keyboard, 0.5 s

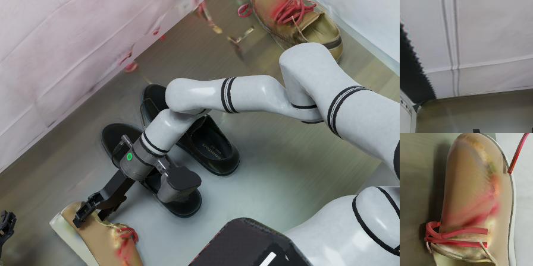R -212 936 111, -61 56 -56, -50 -82 -27, 62. L -373 841 77, -36 81 47, 79 -1 62, 66. Camera 1024, 0 96 29, 100 0 0

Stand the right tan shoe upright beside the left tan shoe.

R> a13 f8 s12 e1 x12
